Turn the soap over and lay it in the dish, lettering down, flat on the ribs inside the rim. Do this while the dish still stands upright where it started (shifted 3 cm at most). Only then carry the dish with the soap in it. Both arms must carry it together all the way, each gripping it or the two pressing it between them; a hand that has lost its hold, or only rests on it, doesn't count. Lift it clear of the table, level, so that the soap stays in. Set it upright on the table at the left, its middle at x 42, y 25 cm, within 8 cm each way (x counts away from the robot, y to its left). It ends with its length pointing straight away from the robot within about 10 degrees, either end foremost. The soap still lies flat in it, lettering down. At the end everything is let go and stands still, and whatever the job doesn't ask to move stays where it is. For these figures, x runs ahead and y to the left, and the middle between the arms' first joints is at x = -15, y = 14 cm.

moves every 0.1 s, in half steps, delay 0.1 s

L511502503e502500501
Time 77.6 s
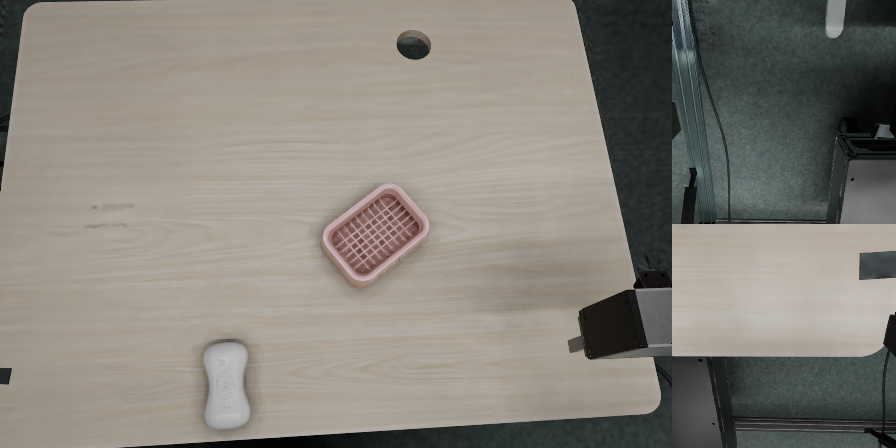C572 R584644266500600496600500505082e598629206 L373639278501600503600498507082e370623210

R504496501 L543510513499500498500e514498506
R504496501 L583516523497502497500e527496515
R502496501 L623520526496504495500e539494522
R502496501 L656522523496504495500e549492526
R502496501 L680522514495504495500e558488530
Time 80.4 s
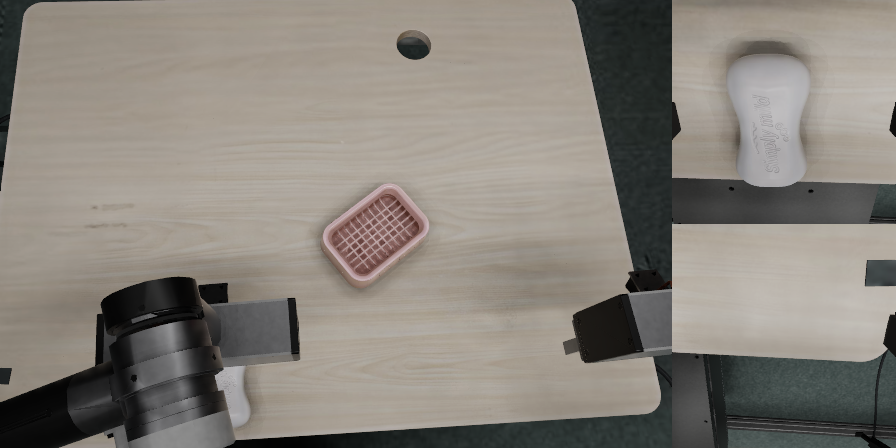C572 R583644267500600496599500512082e599629206 L483652264500600500600500509082e410609227

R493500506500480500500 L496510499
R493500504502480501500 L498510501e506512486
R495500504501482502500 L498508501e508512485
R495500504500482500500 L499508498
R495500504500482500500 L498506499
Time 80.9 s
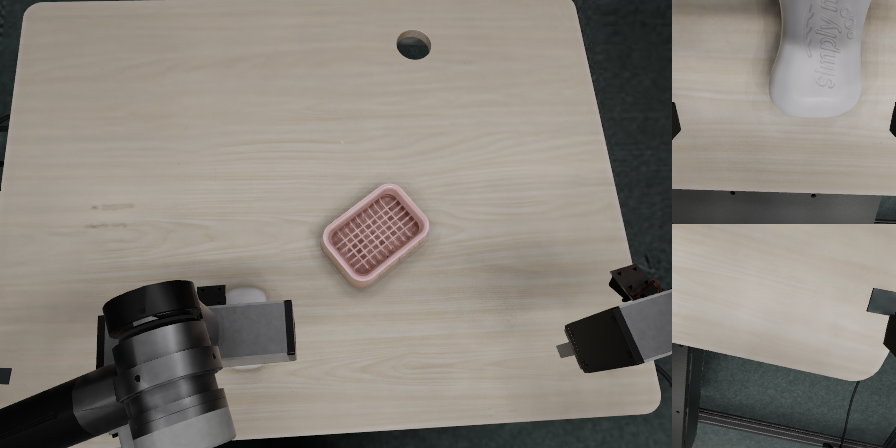C572 R581644268500600497595501531082e601628207 L482655264499600501600501509082e410611225

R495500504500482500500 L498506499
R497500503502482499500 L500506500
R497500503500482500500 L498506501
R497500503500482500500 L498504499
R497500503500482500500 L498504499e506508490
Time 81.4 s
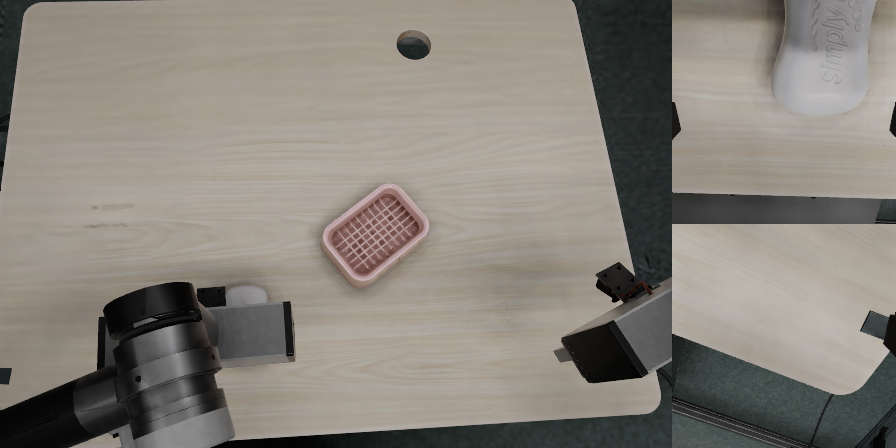C572 R579644269500600498588501547082e603628208 L482656264499600500600500509082e409612224

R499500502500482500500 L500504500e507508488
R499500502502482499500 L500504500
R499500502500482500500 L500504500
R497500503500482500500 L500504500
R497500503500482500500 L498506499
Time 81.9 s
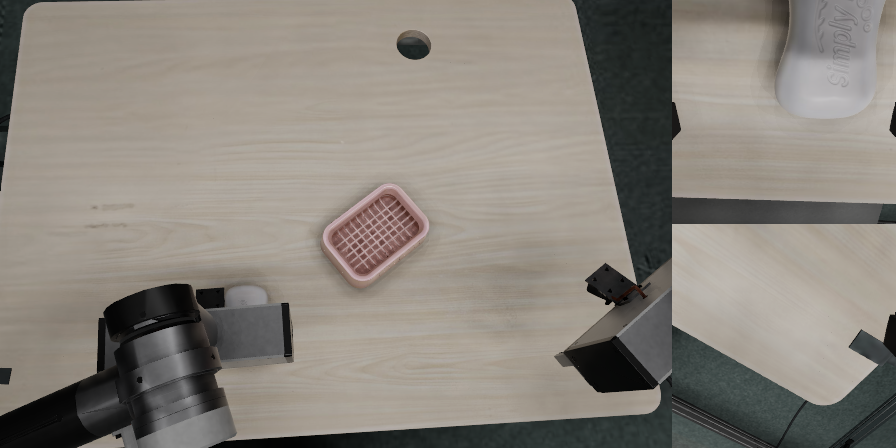C572 R579644269500600498577501564082e606626209 L482658264499600500600501509082e410613222

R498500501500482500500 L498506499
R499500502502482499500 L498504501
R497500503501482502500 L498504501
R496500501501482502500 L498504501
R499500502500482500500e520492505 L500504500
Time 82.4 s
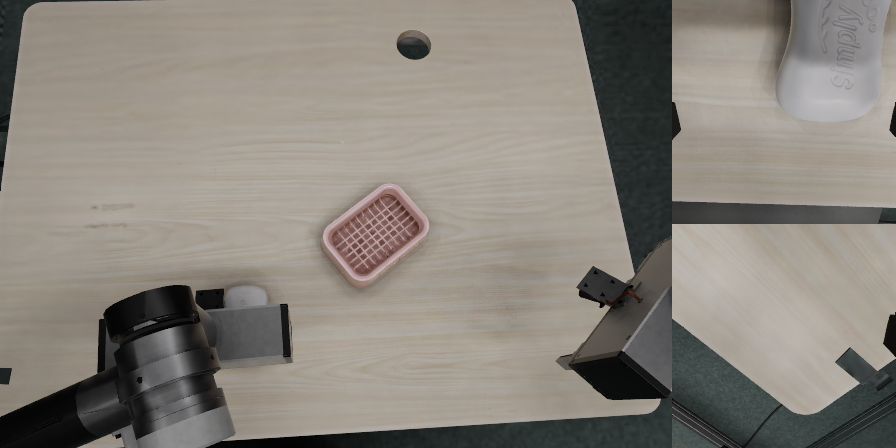C572 R578644270499600499566501575082e608626210 L482659264500600500600500509082e409613222

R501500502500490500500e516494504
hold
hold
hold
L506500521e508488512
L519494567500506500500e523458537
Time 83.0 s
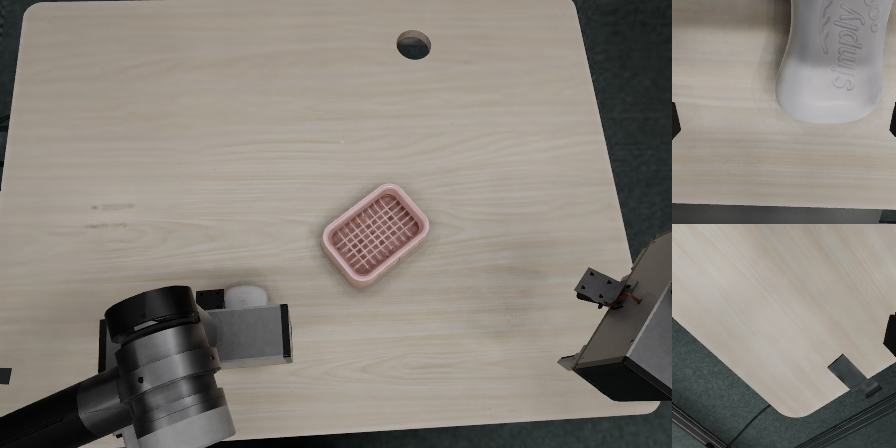C572 R577644270499600499561501579082e610625210 L482659265499600500600501509082e410612223

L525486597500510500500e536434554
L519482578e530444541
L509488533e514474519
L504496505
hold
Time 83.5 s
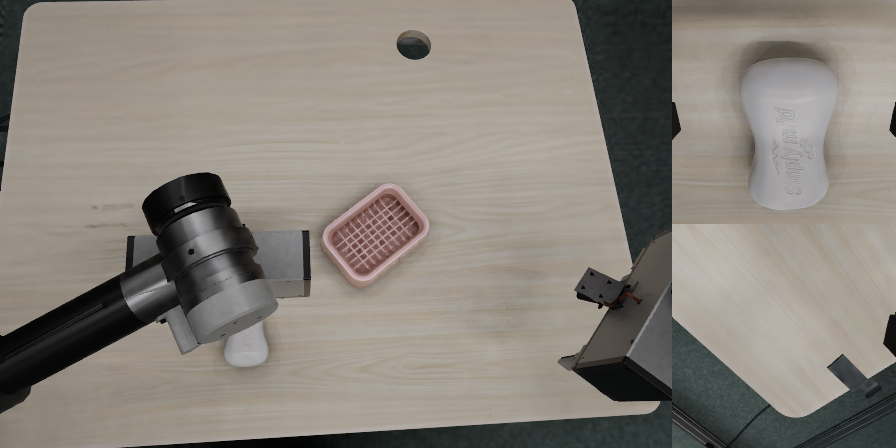C572 R577644270499600499561501579082e610625211 L485657281499600500600501505082e415603231

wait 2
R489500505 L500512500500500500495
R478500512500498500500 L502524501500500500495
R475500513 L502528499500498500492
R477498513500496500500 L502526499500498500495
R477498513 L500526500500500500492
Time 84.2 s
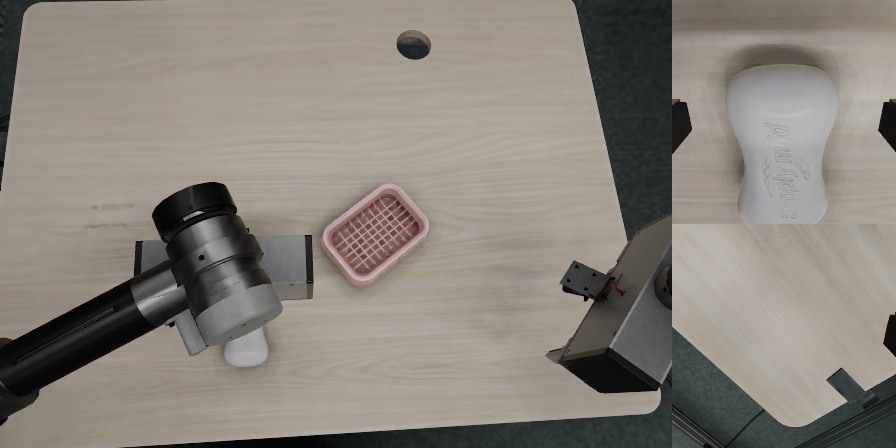C572 R574644272500600499560501580082e608624213 L486662281500600500600500505073e415603230

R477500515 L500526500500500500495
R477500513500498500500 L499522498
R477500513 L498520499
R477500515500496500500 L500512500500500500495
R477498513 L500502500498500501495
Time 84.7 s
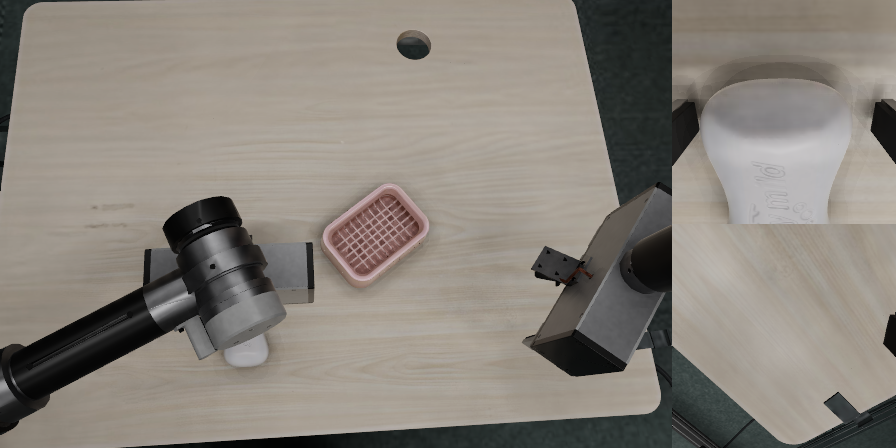C572 R568644276500600499558501582082e603624217 L487667281500600500600500506066e415605229

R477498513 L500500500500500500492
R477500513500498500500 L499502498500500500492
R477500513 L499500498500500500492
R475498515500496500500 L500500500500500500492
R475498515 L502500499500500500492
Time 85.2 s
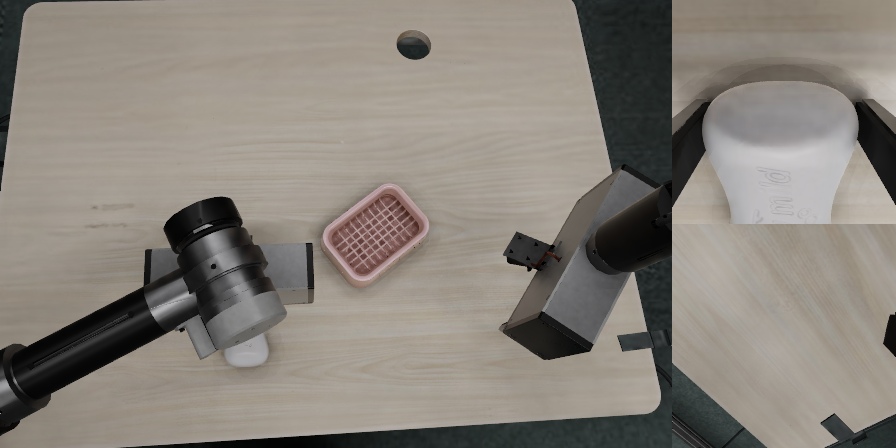C572 R562644279500600499556501583082e599623220 L487668281500600500600500506052e415605229

R477500513 L500500500500500500492
R477500513500498500500 L500500500500500500495
R477498515 L500500500500500500495
R477498513500496500500 L500500500500500500506
R477500513
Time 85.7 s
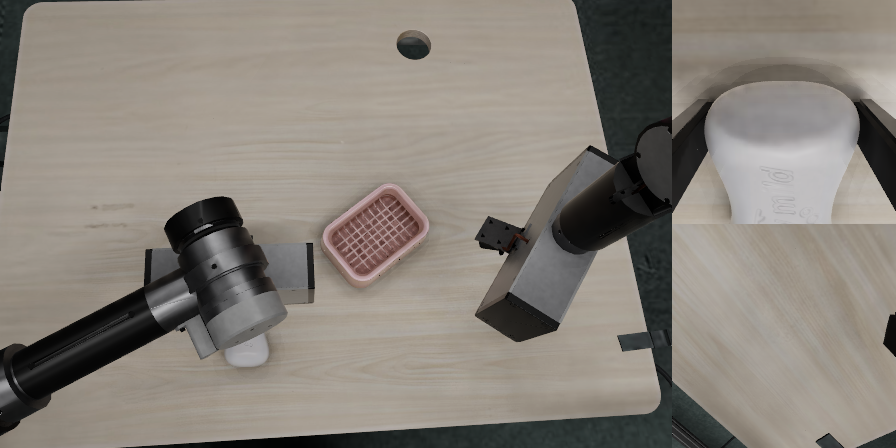C572 R555644283500600499554501584082e594621224 L487668281500600500600500506051e415605229

R477500515
R477498515500498500500
R477498513
R477498513500496500500
R477500513
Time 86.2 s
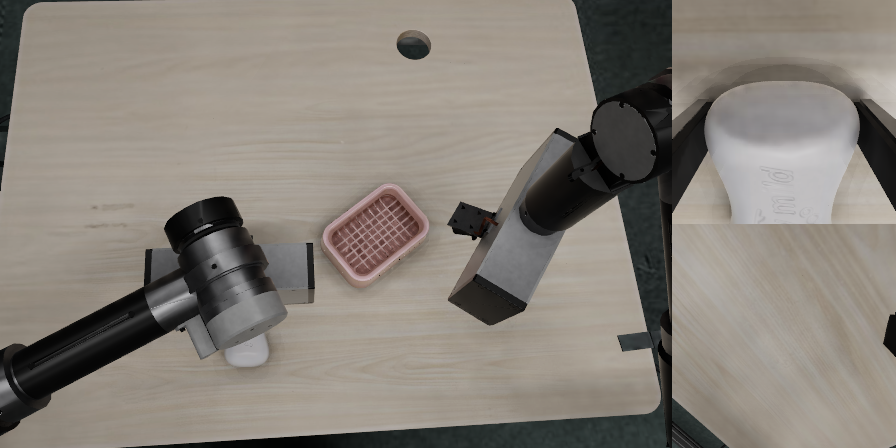C572 R549644287500600499552501585082e590619228 L487668281500600500600500506051e415605229

R477500513
R477500513500498500500
R477500513
R477500513500496500500
R475498513
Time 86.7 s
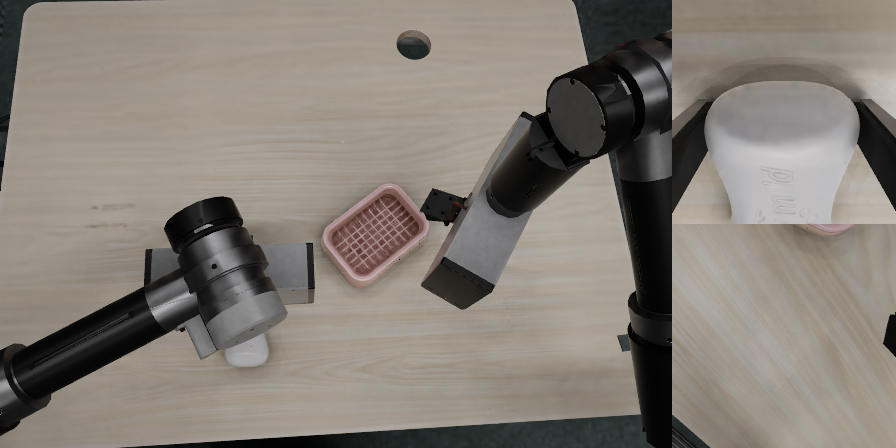C572 R543644290500600499550501587082e585618231 L487668281500600500600500506051e415605229

R475498513 L500488500
R477498515501498502500 L500478500
R477500513 L503474503
R477500513500496500500 L504474505
R477498513 L507474509507506490500
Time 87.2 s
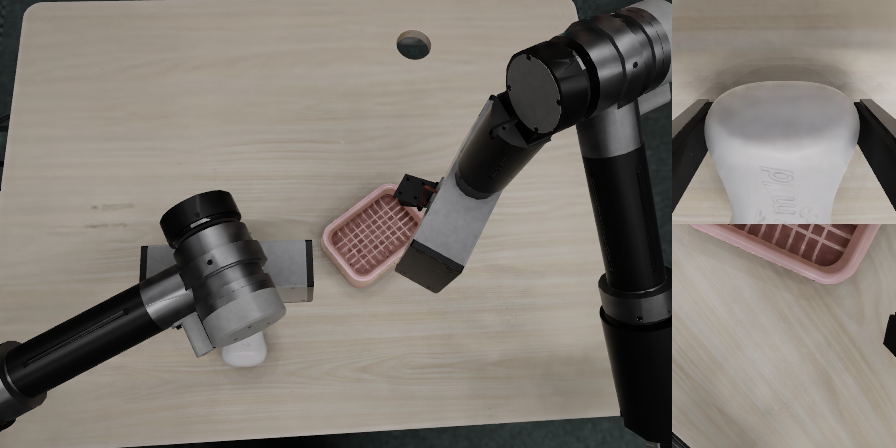C572 R537644294499600499548501588082e581615234 L486664281499600500600501506051e414605229

R477498513 L510476512515514479500
R477500513502498499500 L507480510514514477500
R477500513 L507480510514514477500
R477500513500496500500 L507478510516514477500
R477498513 L505480511517514479500
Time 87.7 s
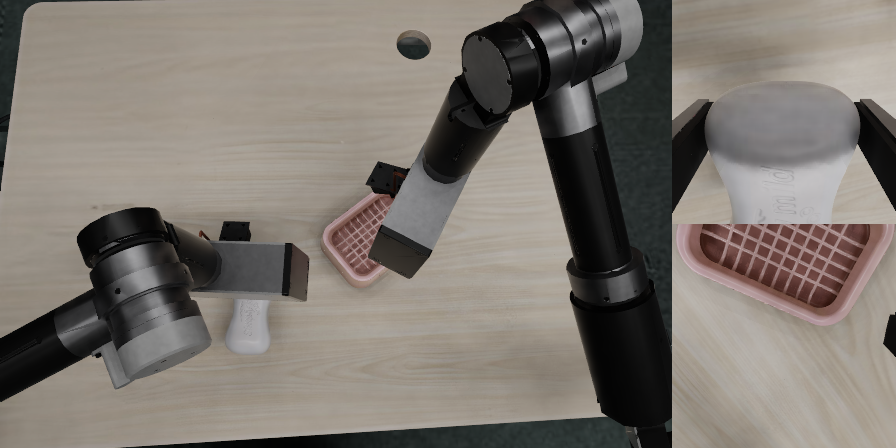C572 R531644298500600499546501589082e577613236 L490657284520597512598481492051e405610227

R477498515 L507480510515514479500
R477498513500498500500 L507480510514514477500
R487500506 L502490506509508487500
R490500507 L501492504507506490500e488518480
R484500511500498500500 L508484508510510485500e485522475
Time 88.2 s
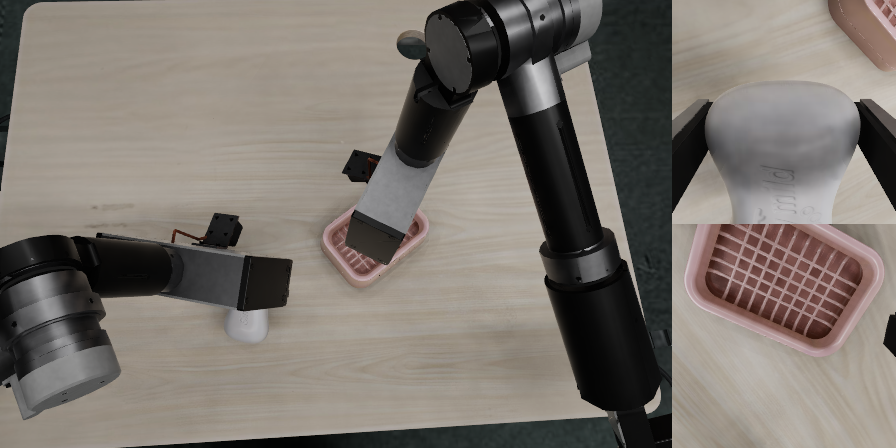C572 R525644301500600499544501590082e573611239 L492652286538590521591466477051e394615223

R484498509 L505486505508508485500
R487498506 L502488506509506487500
R487500506 L504488505509508487500
R488500508500498500500 L504490505507508488500
R489500505 L504490505506506490500
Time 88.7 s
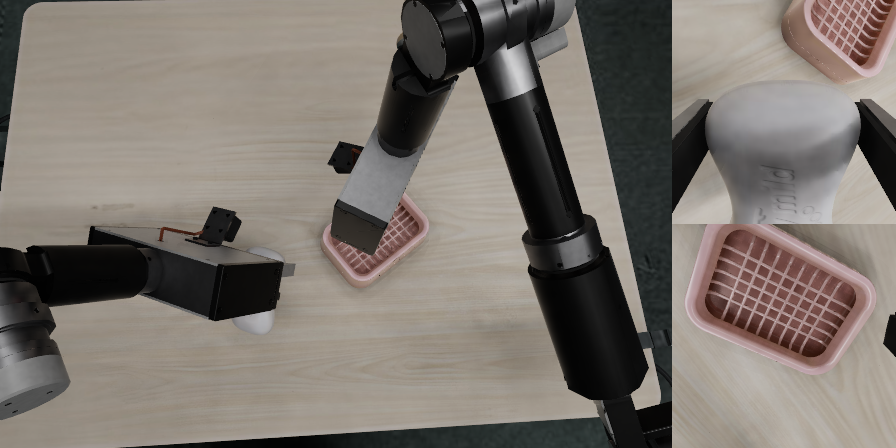C572 R522644303500600499543501590082e570609240 L494648288552582524584457467051e389620219

R486492508e478492502 L507488510510510485500e488514478
R480486512500498500500e472488506 L513486517515514479500e482518474
R478484510 L511488516514512477500
R480484510500496500500 L513484515516512477500
R489490505 L503494510509508489500
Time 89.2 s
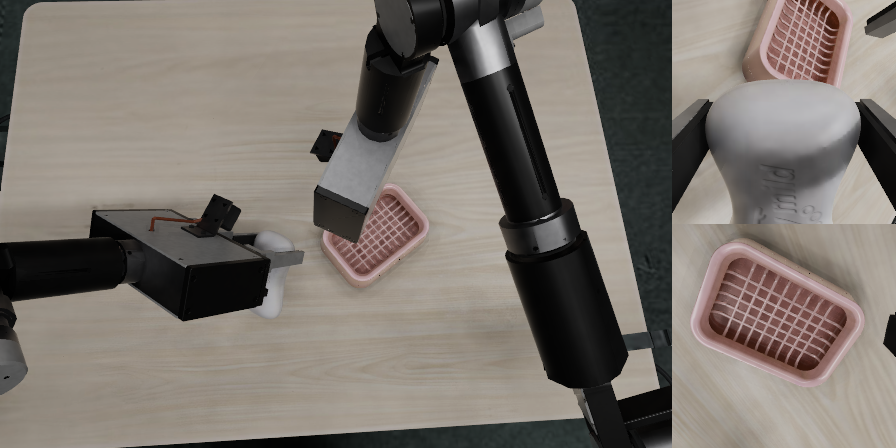C572 R518642305500600499541501591082e565606242 L497644291569567527570448451051e385623214

R496498501
hold
hold
hold
R499500498498500517495 L503494503504504493500
R497498497499500534495 L506488507509508487500
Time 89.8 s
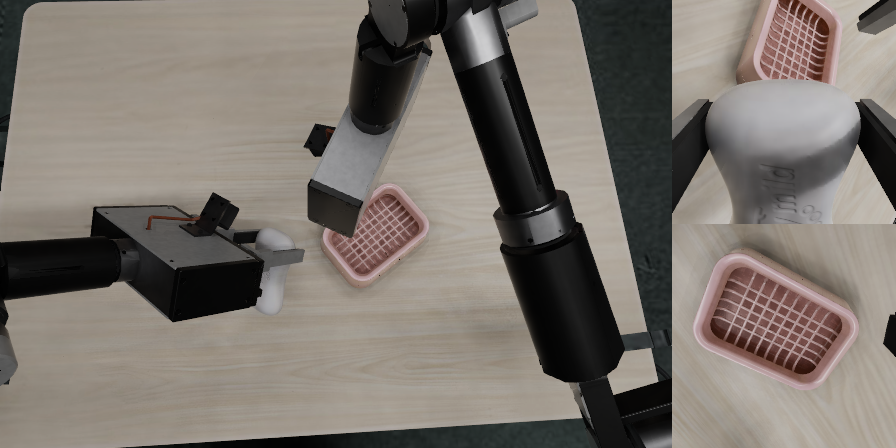C572 R516640306497600499540502592081e565606242 L498643292572564527566446448051e382623213

R503500497498502536492 L504490505508508485500
R503502495498502536493 L504488505508508485500
R501502496498502536500 L502488508509508487500
R501502496498500536500 L504488507509508487500
R500500494498500536500 L504488507510508485500
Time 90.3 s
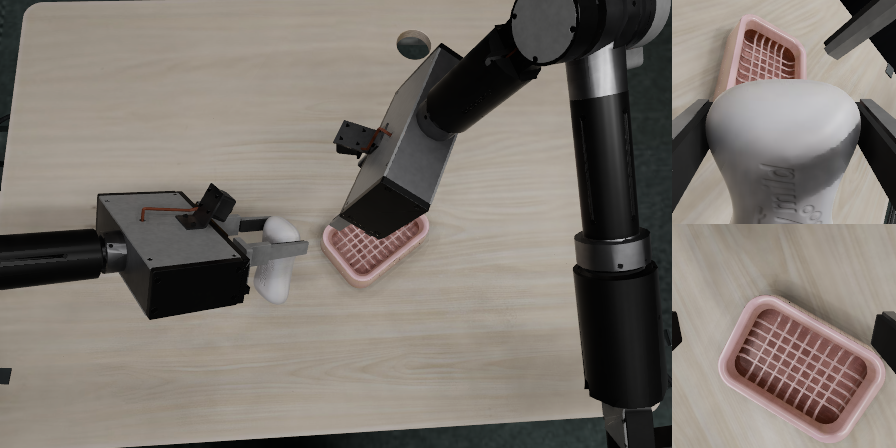C572 R515640305463593498537517591073e572613235 L500639293582551525554443438051e378624212

R500500494496502537500 L502488506510510485500
R501502496496502537500 L502488506509510487500
R501500496498500536500 L504488507509508487500
R500500494498500536500 L504488507511508487500
R501502496498502536500 L502488508508508485500
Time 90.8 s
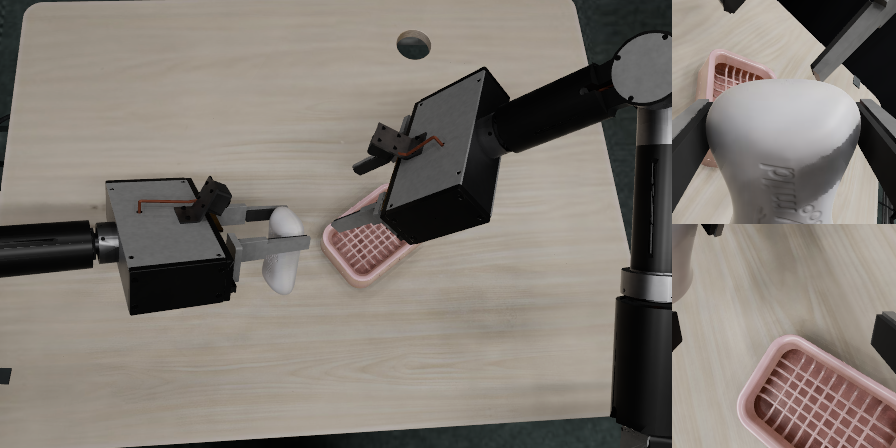C572 R514639304433574496528531591072e575620227 L501636295591536521539443428051e375623212

R501500496498500536500 L502486508508508485500
R500500494496500537500 L505486509510508485500
R501500496496502537500 L506486507508508485500
R499500496498500536500 L504486507509508487500
R501500498499500519500 L502490506506506492500
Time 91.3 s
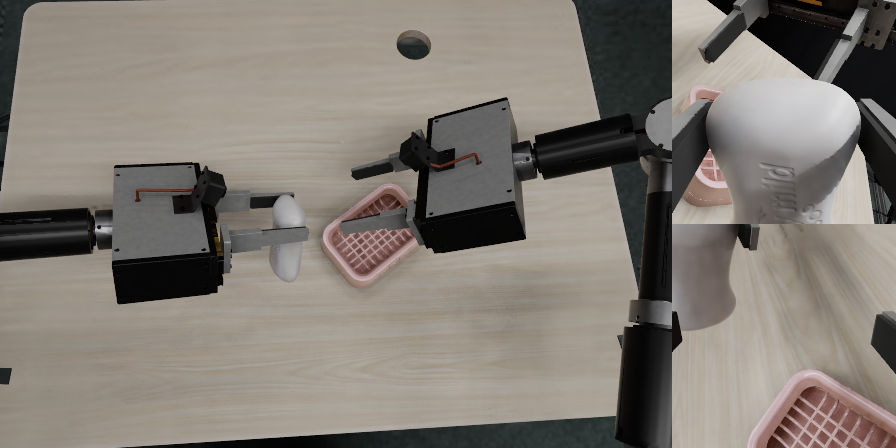C572 R515638303412546495516541590072e576624221 L502632296597521516525446419051e377623213

R501500496497502518500 L504490505504504493500
R499498496497500528500 L505488505507506488500
R499502498498500521500 L504490505506506490500
R500492492499500525500 L506488513506506490500
R500484484499500534500 L513484517509508487500
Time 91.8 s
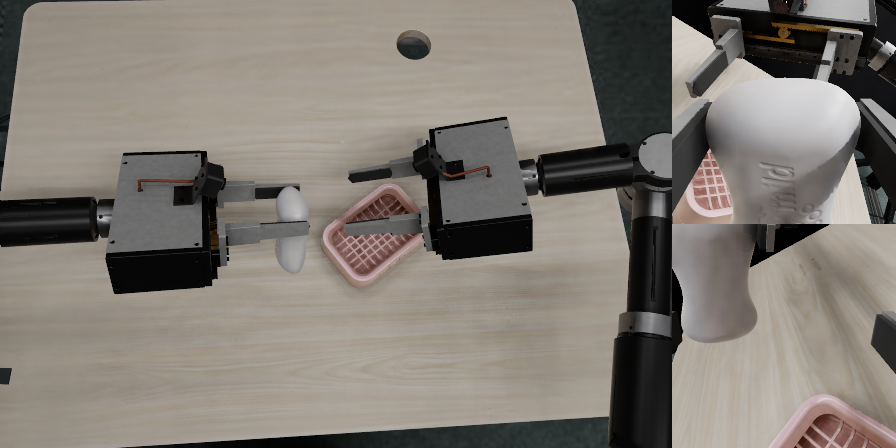C572 R515638302404526494507544589072e575625219 L503630298599511511515449415051e382622214

R502486483496500537500 L514482519508508485500
R502484483496500537500 L513482517508508485500
R501492489497502519500 L508490512506504492500
L504494505
hold
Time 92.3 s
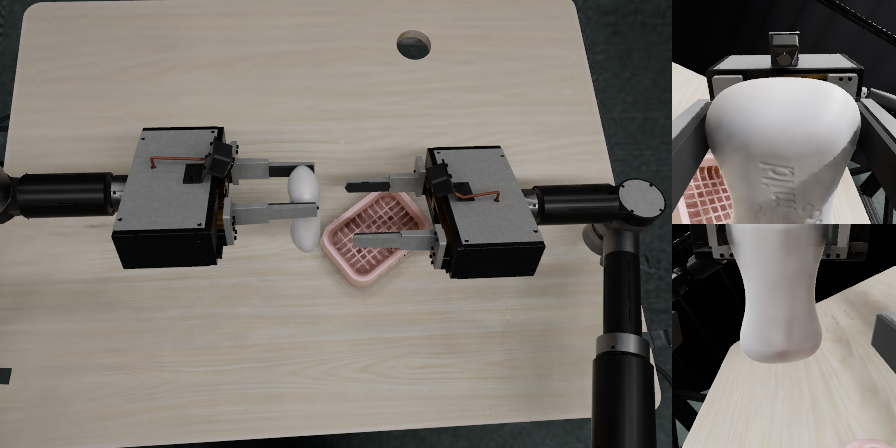C572 R515634298400500494495547588072e573626216 L506627301600501505505455411051e390619219

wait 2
R488500501501498502500
R476500503504496505500
R473498501504496505500
R473498501502496506500
R473498499501496504495 Le486496508
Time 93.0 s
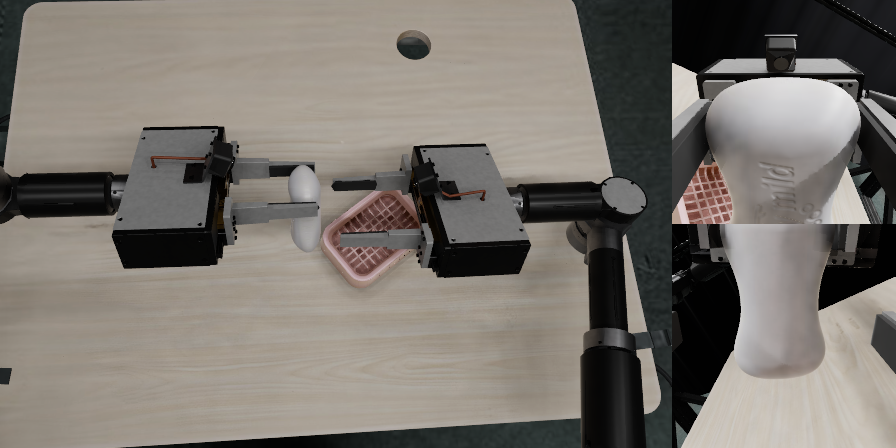C572 R511634298400497492492545589072e571625217 L506627301600501505505455411051e390619219

R473498499501498502495 Le484494509
R475498499501498502492
R474498497501500502495
R475498499
R477498498
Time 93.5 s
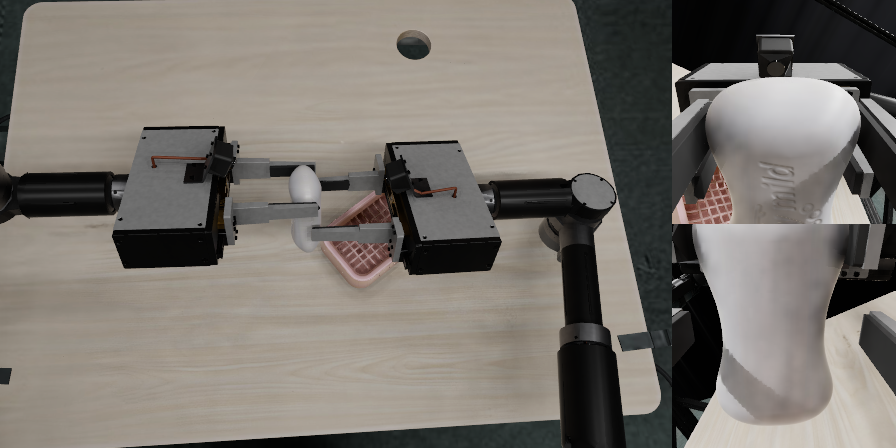C572 R504633298401494491490544589063e568624218 L506626301600500505505455411051e389618220

R487500497500498500495
R498500499500500500495 Le490496507
R500500500500500500492 Le490496507
R500500500500500500492
R500500500500500500492
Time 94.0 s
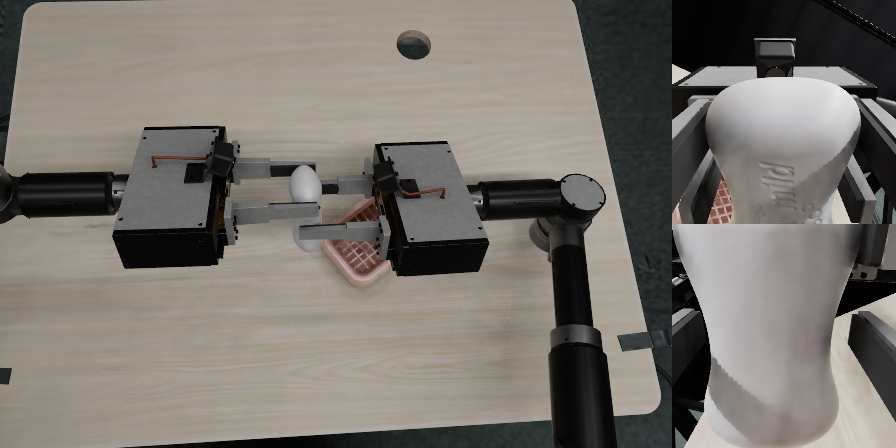C572 R501633298401494491489544589054e566624218 L506626301600500505505455411051e387618220

R500500500500500500492
R500500500500500500492
R500500500500500500492
R500500500500500500492
R500500500500500500492
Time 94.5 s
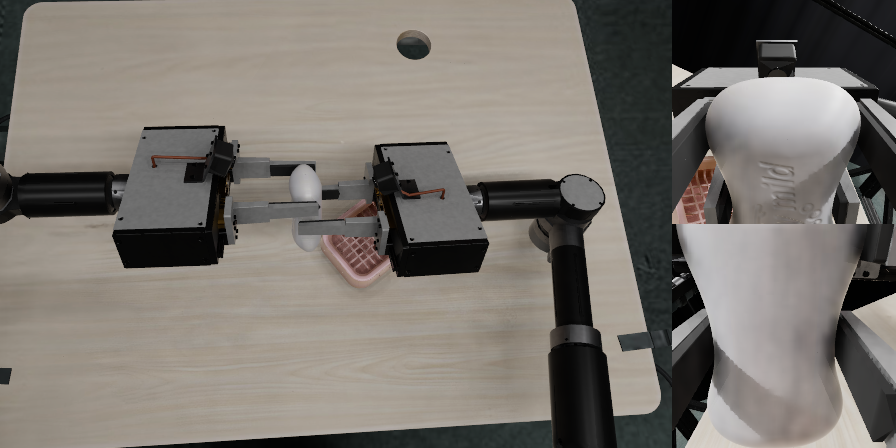C572 R501633298401494491489544589040e566624218 L506626301600500505505455411051e387618220

R500500500500500500495
R500500500500500500495
R502500501500500500506 L500502500500500500521
L500502500500500500521
R513500501504496493500 L500498500500500500505
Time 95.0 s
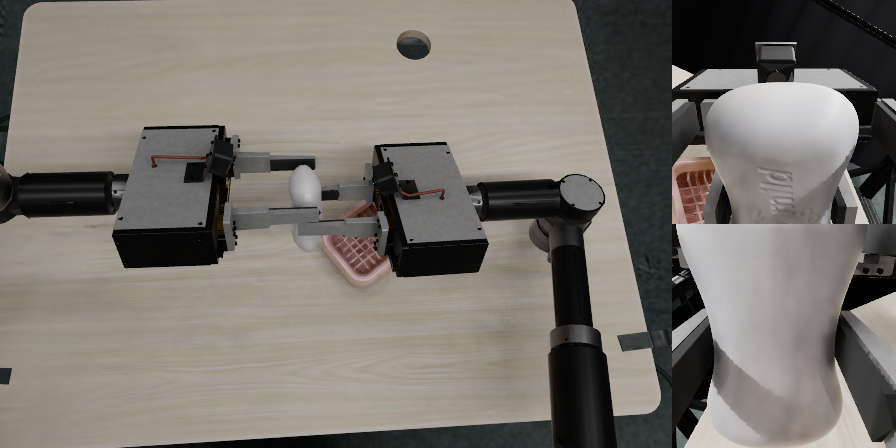C572 R501634298401495491489544589040e567624218 L506626301600500505505455411069e387618220

R525502501509494487500
R528502505510492485500
R528504503510490485500
R526506503515488479500 Le488494508
R522510504520486474500 Le488494508
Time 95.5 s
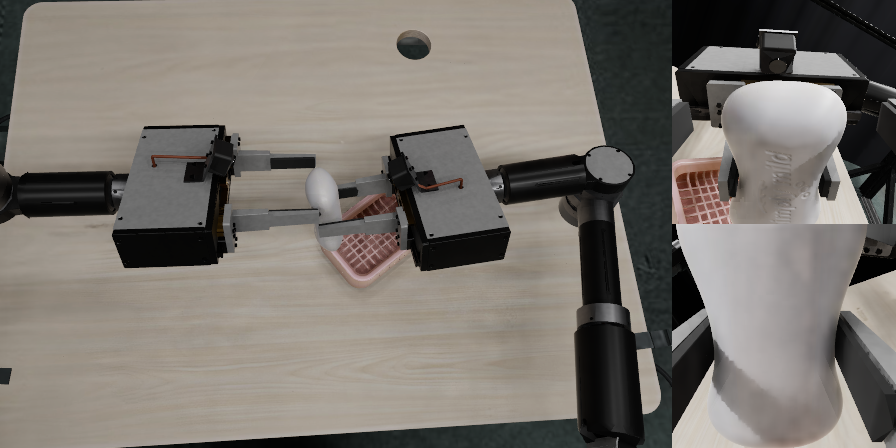C572 R507635298402509483488538592040e571622223 L506626301600500505504455411072e387618221

R516512504520486474500
R511514503519484472500
R509514504519484472500 L499510496502496506500
R510512506520484474500 L499522490503492512500
R509514502520484474500 L498526484504492513500
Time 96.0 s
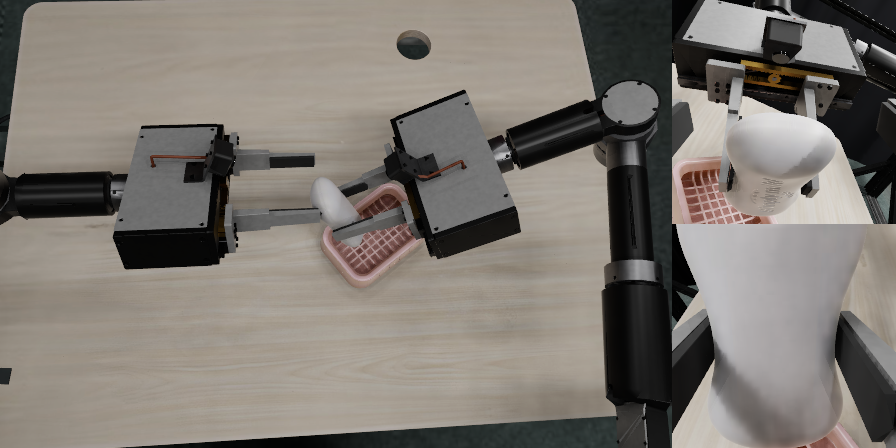C572 R510639298411537473482524595040e576617230 L506627301600503507508456410072e384618220

R507512502519484472500 L497526482504492513500
R507512502519484472500 L497524482506492513500
R509512504520484474500 L497526482506492513500
R509514504520484474500 L497526482504492513500
R507514502519484472500 L498526484504492513500
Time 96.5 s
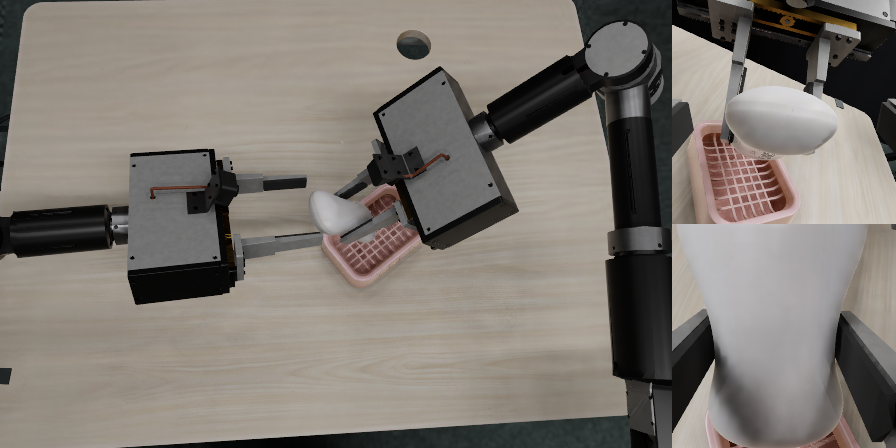C572 R512643298429564470471513595040e577614235 L505633298597515517522462410072e376620216

R507514502519484472500 L499526482504492513500
R507514504520484474500 L499526480504492513500
R509512504520484474500 L499526480506494513500
R509512504519484472500 L497526482504494513500
R507512502519484472500 L497526482504492513500e509524464
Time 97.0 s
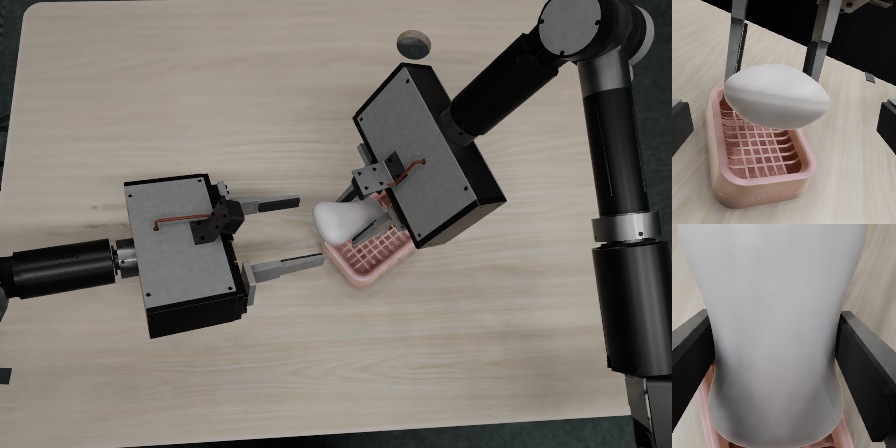C572 R515648299453585475459504591040e577612238 L504640295593527526534469411072e369621214

R507512502519484472500 L499526482506492513500e525536447
R509514504519484472500 L503526481503492510495
R507514504520484474500 L501524481503492512495
R509512502516486477500 L499522482503492512492
R511510501513488480500 L503522481503492510495
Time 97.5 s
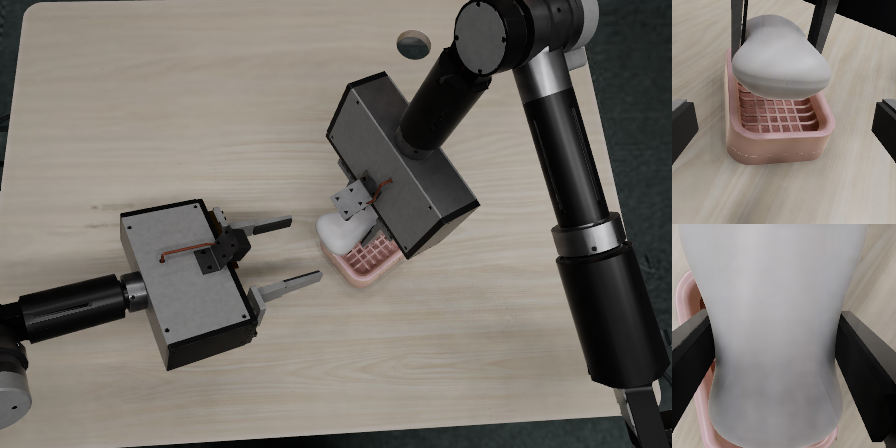C572 R518652300480597487446500584040e575611239 L503647291586537536545479413065e374628203

R509510504510492485500 L503520482503494510492e537524452
R509510504507494490500 L502518483503496510495
R511506503506494492500 L502516485502494508492
R511506501505496495500 L503514487502496506495
R509506502503498495500e494506493 L505512486502496506492
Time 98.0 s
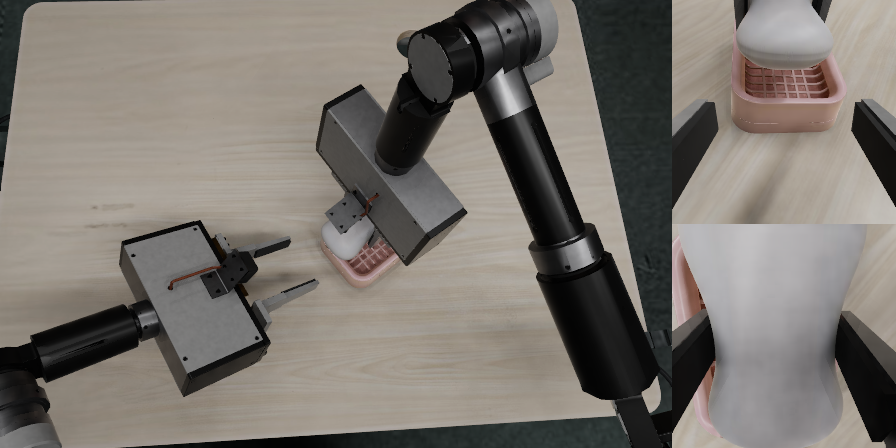C572 R519654300492600494440500580040e575611239 L502652288579544543553486416052e382633192

R509506502e492504494 L503514489502496508495
R504504501501498498500 L505512486502498506492
R507504502 L505510488501498504495
R507504502501498498500 L505510488501498504492
R506504500 L503508489501498504495
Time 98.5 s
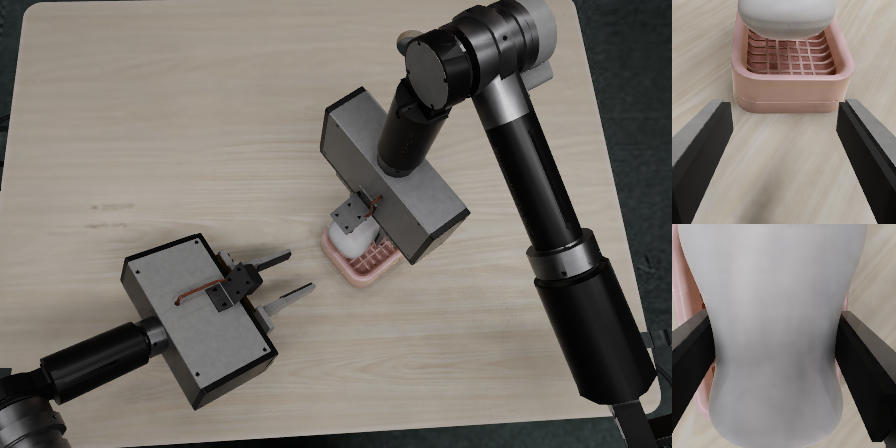C572 R521655301495600496439500579040e575611238 L502655287574548547557492418038e387635186

R506504500501500498500 L504508491501498504492
R507502502 L506506490501500504495
R504502501501498498500 L506506490501500502492
R504502501 L504506493501498502495
R504502501 L504506493501500502492
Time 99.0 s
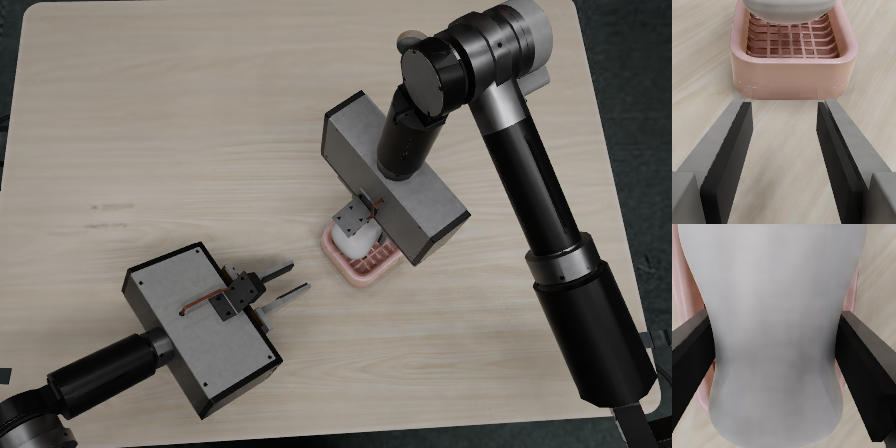C572 R522655301497600497438500578040e576612238 L502656286571550550560495420024e390636183

R505502503 L506504492501500502495
R505502503501500498500 L504504493501500502492
R506504500 L506504492500500500495e492500502
R506504500 L504504493501500502494e493500504
R506502500501498498500 L504504493501502502495
